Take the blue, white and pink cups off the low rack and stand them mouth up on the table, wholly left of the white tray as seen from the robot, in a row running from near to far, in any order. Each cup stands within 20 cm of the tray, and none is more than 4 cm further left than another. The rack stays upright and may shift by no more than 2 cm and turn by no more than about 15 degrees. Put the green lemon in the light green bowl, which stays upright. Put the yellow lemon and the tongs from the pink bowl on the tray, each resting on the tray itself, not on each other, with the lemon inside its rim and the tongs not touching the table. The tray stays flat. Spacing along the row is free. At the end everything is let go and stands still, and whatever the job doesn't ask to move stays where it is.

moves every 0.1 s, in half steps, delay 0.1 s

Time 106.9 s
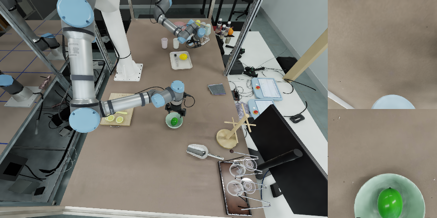C555 R518725389500600500591500459087 L573737643481572567405503469064

L484522492500508508490
L492512496
L494508496
L496504498
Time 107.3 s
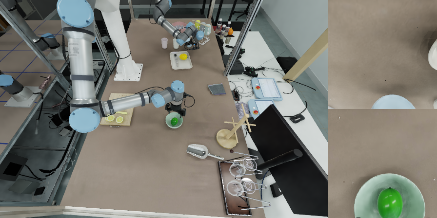C555 R518725389500600500591500459087 L571739642481571567404500472064

L496504498
L498504498
L498504498
L498504498
L498504498
L498504498
L498504498
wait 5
L500508502
L500518502
L500526502
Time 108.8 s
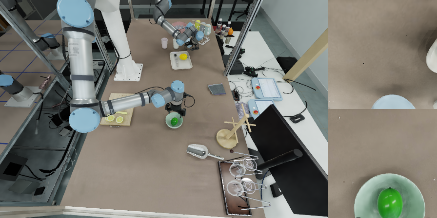C555 R518725389500600500591500459087 L571740642481571567404500473064

L500532500
L500530498
L500528498
L500522498
